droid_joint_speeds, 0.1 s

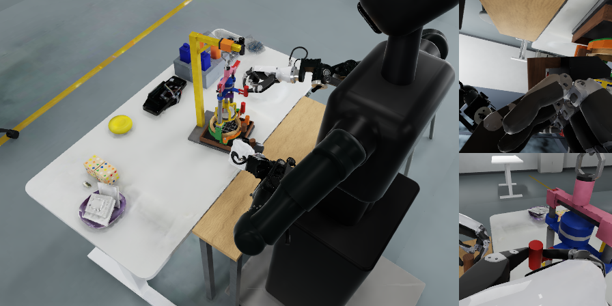R joints 31 -17 38 101 -82 -25 -34, 434 -13 262, 23 95 -22, 97 -24 0, 15, tips -15 126 190, -16 169 200, -26 128 150, -48 134 143, -69 139 137. L joints -21 40 -21 -118 75 35 34, 317 87 164, 19 -95 -24, 95 24 -20, 19, tips 57 137 190, 60 179 201, 60 135 146, 80 139 136, 101 145 128. Camera -145 775 1143, 40 -48 -78, -77 -64 0

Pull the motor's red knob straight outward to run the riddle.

[0.02, 0.01, 0.00, -0.03, 0.02, 0.01, 0.00, 1.00, 0.000, 0.000, 0.000, 0.000, 0.000, 0.000, 0.000, 0.000, 0.000, 0.000, 0.000, 0.000, 0.000, 0.000, 0.000, 0.00, 0.00, 0.00, 0.00, 0.00, 0.00, 0.00, 1.00, 0.000, 0.000, 0.000, 0.000, 0.000, 0.000, 0.000, 0.000, 0.000, 0.000, 0.000, 0.000, 0.000, 0.000, 0.000]
